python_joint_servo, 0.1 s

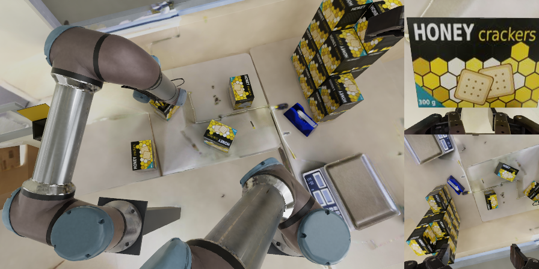R joints 44 -127 112 -93 -70 -42, 366 -357 841, 46 -1 -89, 7 100 2, 88. L joints 79 -17 90 -165 -79 -68, 654 281 94, 9 19 -98, -80 60 4, 40. Camera 66 -21 1192, 30 4 -95, 1 -100 -3
right.servo_j([0.771, -2.211, 1.946, -1.631, -1.218, -0.730])
right.gripper.move(0.088)
left.servo_j([1.371, -0.303, 1.578, -2.875, -1.373, -1.185])
left.gripper.move(0.040)

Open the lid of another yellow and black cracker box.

left.servo_j([1.351, -0.335, 1.620, -2.881, -1.374, -1.207])
left.gripper.move(0.039)
